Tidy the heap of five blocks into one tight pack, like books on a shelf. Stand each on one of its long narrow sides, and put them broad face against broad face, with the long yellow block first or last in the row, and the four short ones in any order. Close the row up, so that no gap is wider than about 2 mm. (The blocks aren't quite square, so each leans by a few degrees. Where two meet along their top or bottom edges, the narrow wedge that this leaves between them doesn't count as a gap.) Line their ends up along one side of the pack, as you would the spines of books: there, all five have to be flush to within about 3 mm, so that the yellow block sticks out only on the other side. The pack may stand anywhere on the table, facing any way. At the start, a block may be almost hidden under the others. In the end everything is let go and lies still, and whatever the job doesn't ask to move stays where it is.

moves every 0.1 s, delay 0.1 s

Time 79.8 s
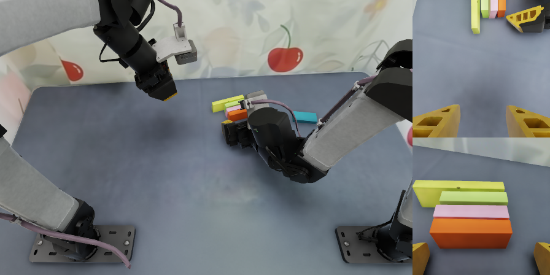C556 R526631354474542587595495531085 L481602352542590513531500405037

R517483483488504500500
R533487484475508499500
R535479491470511506500
R527471503470514512500
R518474507471512513500
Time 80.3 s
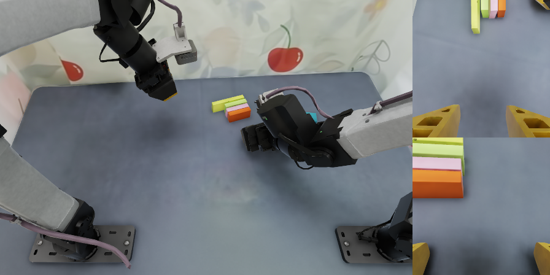C556 R541630346489570571596489525085 L481602352542590513531500405037

R513479507473510512500
R514482508471510510500
R517483510468510508500
R518486515466510507500
R519489517465509506500
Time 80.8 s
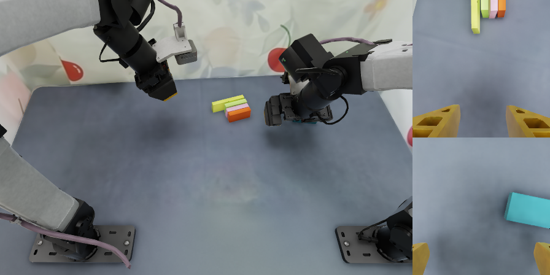C556 R555624349499595532600499507085 L481602352542590513531500405037

R517490522465508505500
R517490527466508505500
R515491531468507505500
R515492532470507504500
R505503521483503504500
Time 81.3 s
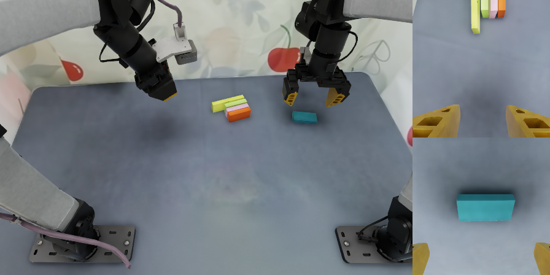C556 R567620357501597477600497491085 L481602352542590513531500405037

R497515510495501504500
R493509499499499504500
R494504495498499503500
R495502493497499502500
R495502493
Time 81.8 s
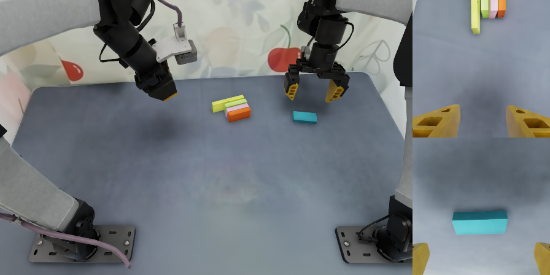C556 R569622362498595469599499488085 L481602352542590513531500405037

R496502493
R496502493
R497501494
R498500497
R498500498
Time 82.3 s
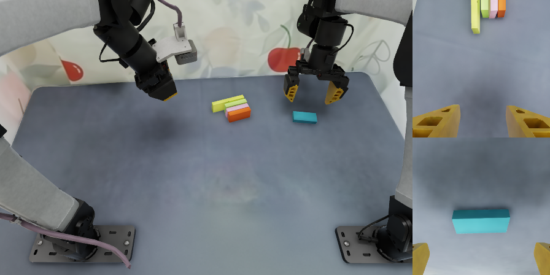C556 R569623361497594467599499488085 L481602352542590513531500405037

hold
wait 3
R499508496
R499516493501500501500
R499520490
R499517491
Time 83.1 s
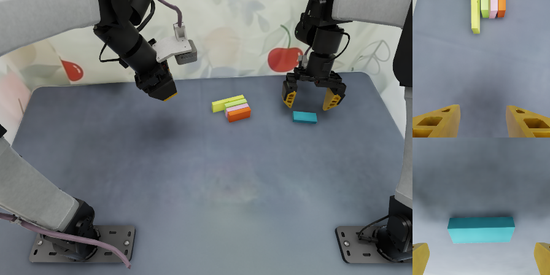C556 R568629359497594466599499488085 L481602352542590513531500405037

R498509494
R498503497503500501500
R498496500504500501500
R499496501
R499496501
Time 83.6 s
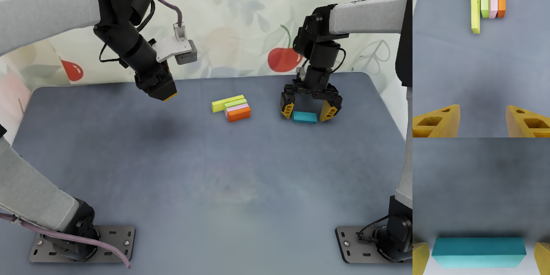C556 R568634356496594466599500488085 L481602352542590513531500405037

R499496502
R499496502
R499496502
R499496502
R499496502
R500496502
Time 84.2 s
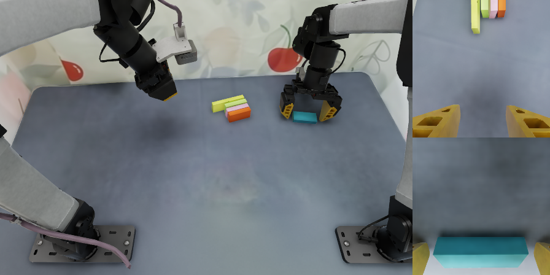C556 R568634356496594466599501489085 L481602352542590513531500405037

R501496501
R501497501
R501498501
hold
hold
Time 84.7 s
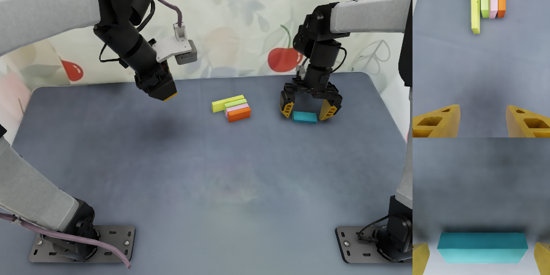C556 R568633356496594468599501489085 L481602352542590513531500405037

hold
R501500501500500500470
R501500500500500500470
R501500501500500500484
R501500500500500500494
R501500501500500500494
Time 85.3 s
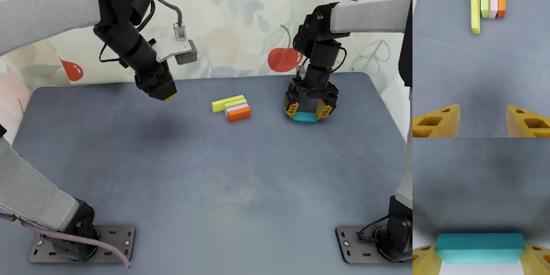C556 R568633356496594468599501489061 L481602352542590513531500405037

R501500501500500500494
R500500501500500500504
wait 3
R498487501502500500490
R496474500504499500490
R485472499518497502490
R471474499532494504490
R464481489537492503490
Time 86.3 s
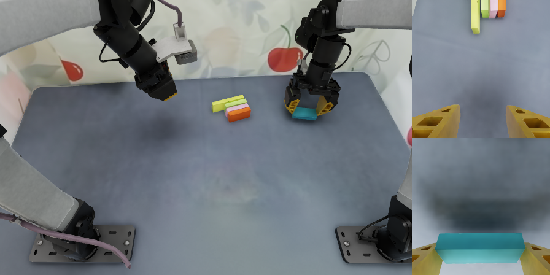C556 R565628358493598480599505491061 L481602352542590513531500405037

R465491480534492501490
R472500480531495499490
R478503481528496498490
R479502484530497498490
R478501486534497499490
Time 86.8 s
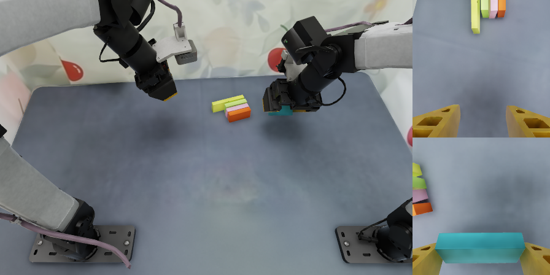C556 R547623354483593534598514511061 L481602352542590513531500405037

R479501486534497499490
R484503486532499497490
R484504487533499496490
R483503488536499496490
R485510491534500495490
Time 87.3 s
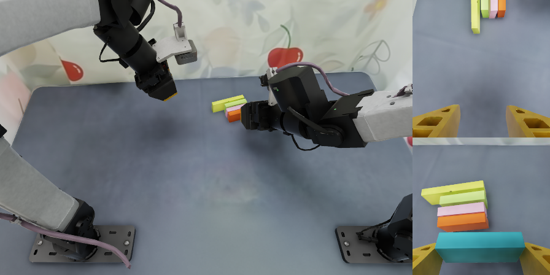C556 R531618350469559575595515528061 L481602352542590513531500405037

R490526494529501490490
R501542502516503486505
R507548508506503484500
R510535507501503487500
R507520503500502491500
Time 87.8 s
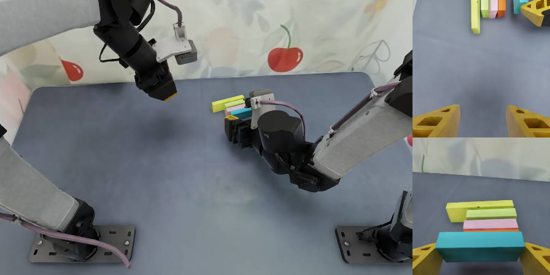C556 R523624350467532589594505534061 L481602352542590513531500405037

R506508503501502495500
R505505504501502497500
R505506503500502497500
R506508503500502497500
R505506503500502497500
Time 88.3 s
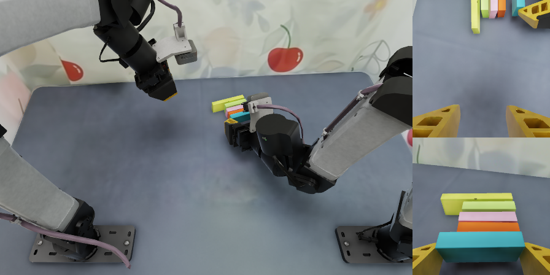C556 R524626351468533589594501534061 L481602352542590513531500405037

R504504502
R502501501
hold
hold
hold
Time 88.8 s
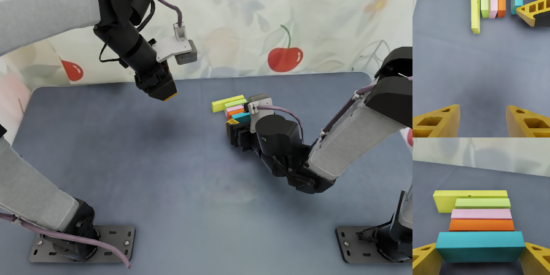C556 R525627351470533589595499532061 L481602352542590513531500405037

hold
R498504504
R497506508
R496508509500500501490
R495506506
R494503503500498502505
R495501501
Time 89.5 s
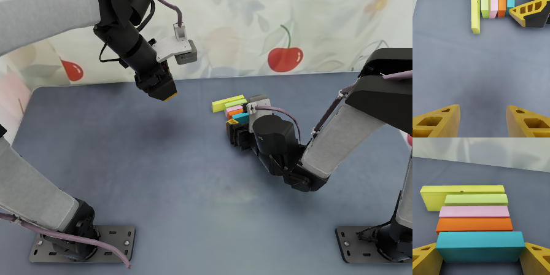C556 R525631354472534590595498530061 L481602352542590513531500405037

R495500500
R494500499
R495500499
R495499499
R495499499
R496499499
R497499500
hold
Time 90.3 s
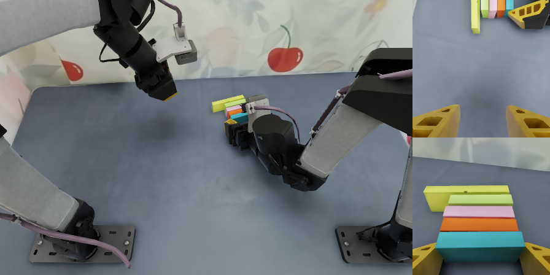C556 R524631354470534589595499532061 L481602352542590513531500405037

hold
hold
hold
R500500500500501500526
R500500500500501500526
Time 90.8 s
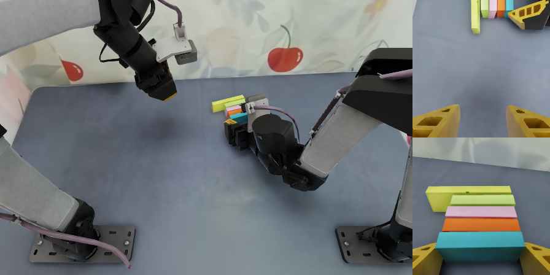C556 R524631354470534589595500532066 L481602352542590513531500405037

R501500500500501500515
hold
hold
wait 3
R504500495
R505499490500499499500
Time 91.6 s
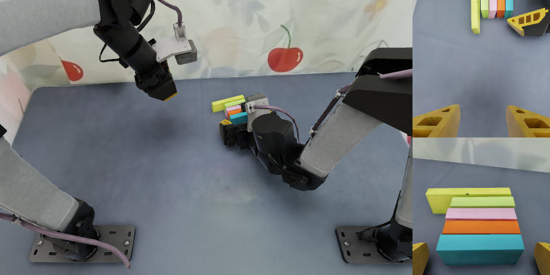C556 R524631354470534589595500532086 L481602352542590513531500405037

R507496487
R507492485
R505483483
R504479482
R520469483495497498500
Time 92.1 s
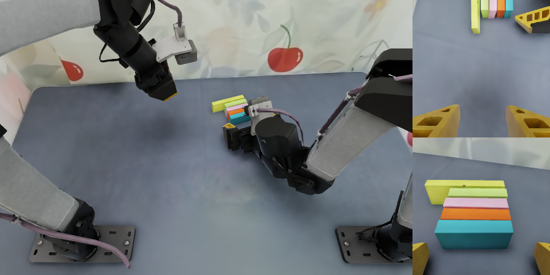C556 R526630351471535589595497532086 L481602352542590513531500405037

R536461485489494495500
R534452490490492500500 L515506504499500503517
R524455495493491504500 L530512507498500506517
R519471491491488500500 L539515511498499508523
R517473491491487499500 L540512515499497508516
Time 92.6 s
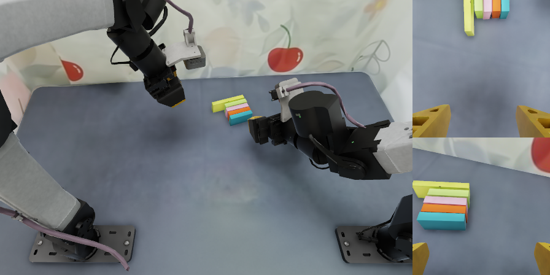C556 R542617346474552581594493535086 L487606352539592509529497404057

R512465495494487501500 L537508517501496507520
R507461498496488502500 L536507517501496507513
R512460496494487500500 L534506516501496507514
R518459495492486499500 L531506515501496507508
R519455495493486500500 L536509514500496508508
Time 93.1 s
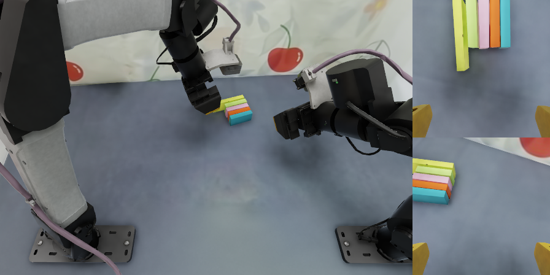C556 R554609343474568569590493542086 L503612356530595506529497404087

R515454496494484501500 L543513515500496509505
R504466497498486502500 L541519515500497508500
R494477499502488504500 L534523512500497507500
R490488497503491504500 L517514510501497505500
R493491497502494503500 L507504508502497503500
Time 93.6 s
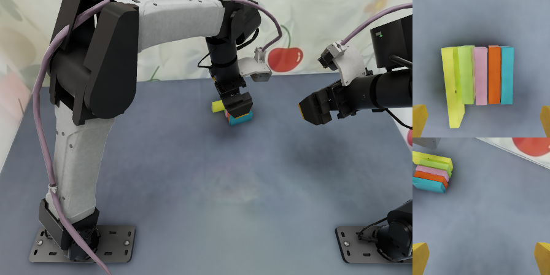C556 R561599342470575559586495551086 L518621359520598503530497405093

R495491498502495503500 L502495506503498501500
R495491498502496503500 L502493506503498500500
R496492499502497502500 L502494504
R497494500 L502494504
R499496500 L502495504
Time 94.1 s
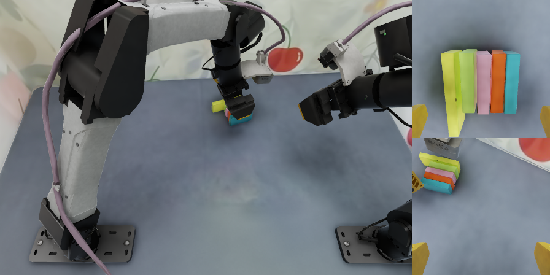C556 R560597341466573559584496554086 L519623360518598504532498405093

L502497502
hold
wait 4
L502509500499501500500
L503519501
L505528501499502500500
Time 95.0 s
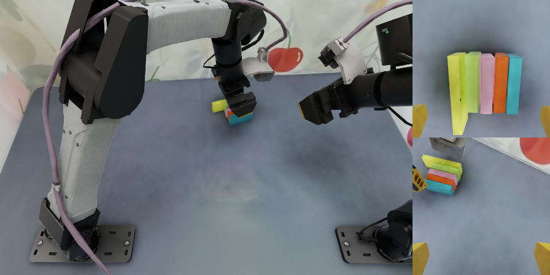C556 R560597341465573559583496555086 L519622361518598506532500405093

L505534500
L501534495497502501500
L499532492496502502500
L497524493496501502500
L497517493497501502500
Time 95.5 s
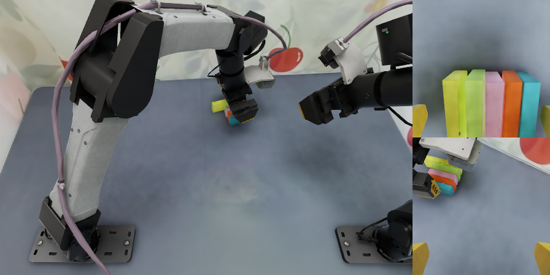C556 R560597341465573559583496555086 L522630363520598507532501405093

L497513493497501501500
L497512493497501501500
L497512494497501501500
L497512494497501501500
L497511494
L498507495
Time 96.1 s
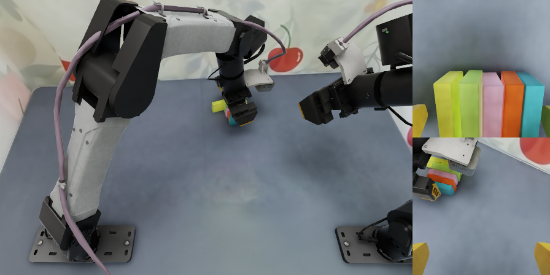C556 R560597341465573559583496555086 L522632362518598506532500405093

L500503497
hold
hold
hold
hold
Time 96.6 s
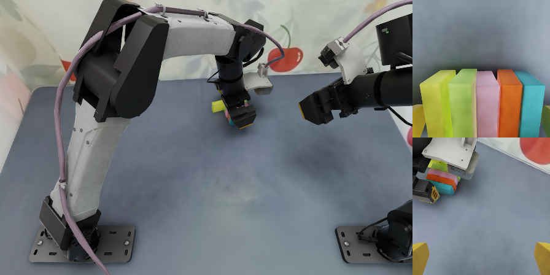C556 R560597341465573559583496555086 L521633361518598504531498405093

L500500500500501500465
L500500501500500500465
L500500501500500500483
hold
hold
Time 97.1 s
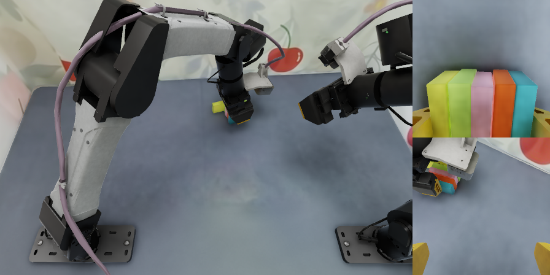C556 R560597341465573559583496555086 L522633361519598504531498405062

hold
L500500501500500500507
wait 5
L500500501501500500528
L500500501501500500528
L500498501501500500515
L500497501
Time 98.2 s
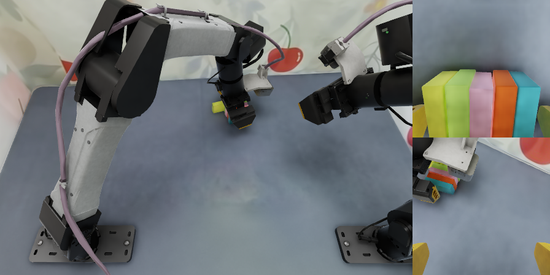C556 R560597341465573559583496555086 L521634361518598503530498405089

L500497501
L500497501
L499497500
L499497500
L500489503502500499500
L501481505503499498500
L500475505503499498500
L499469504503499498500
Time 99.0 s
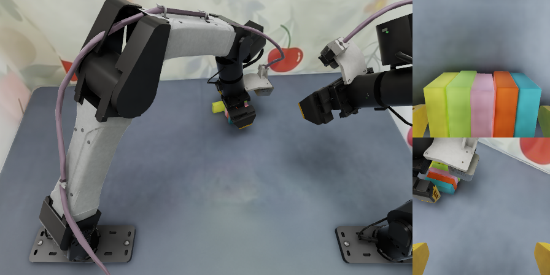C556 R560597341465573559583496555086 L522634361518598504530498405089

L499461505503500497500
L500454506505500496500
L498452504504500497500
L494453501503500498500
L496464503503500497500
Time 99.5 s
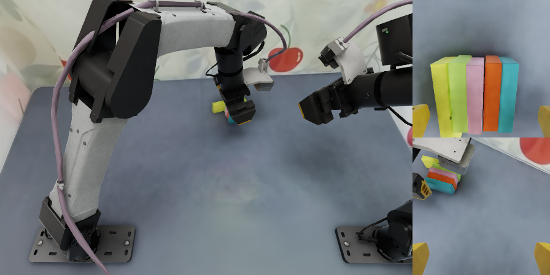C556 R560597341465573559583496555086 L520627359516599501530496405089

L499472506504499497500
L500478507504499497500
L500480507503499497500
L499481507503499497500
L500480507503499497500
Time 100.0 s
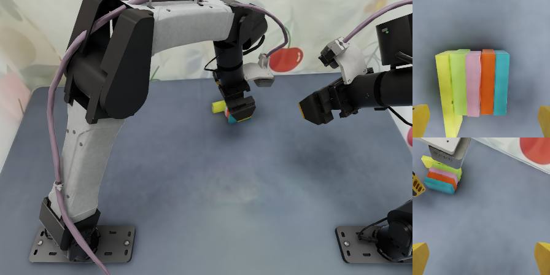C556 R560597341465573559583496555086 L519623359517599502529497404089

L500483506503499497500
L501487504502499498500
L500493501
hold
L499502499
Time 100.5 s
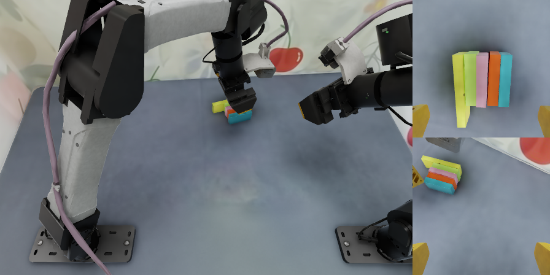C556 R560597341465573559583496555086 L519618361519598505530499405089

L499502499
L499502499
L500502499
L500502499
L500502499
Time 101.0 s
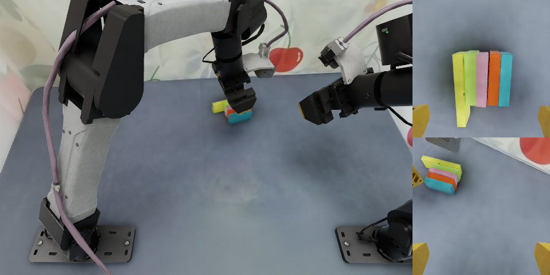C556 R560597341465573559583496555086 L519618361519598505530499405089

L500502499
L500502499
hold
L500502499
hold
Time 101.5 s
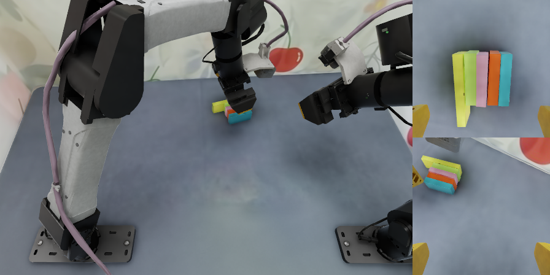C556 R560597341465573559583496555086 L519618361519598505530499405089

hold
hold
hold
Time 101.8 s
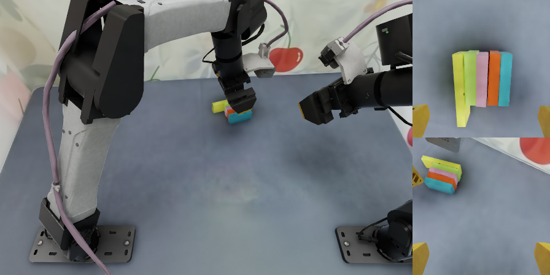C556 R560597341465573559583496555086 L519618361519598505530499405089

hold
hold
hold
hold
hold
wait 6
done
